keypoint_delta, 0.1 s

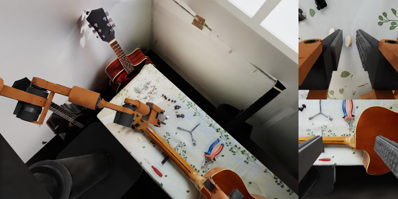R 230 668 -143, 16 97 19, 71 2 -71, 72. L 75 947 119, 44 90 -9, -29 4 -96, 19. Camera 979, 0 97 24, 100 0 0

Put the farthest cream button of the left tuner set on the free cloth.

R500500500500500500500500500 L499470501498501495501500504
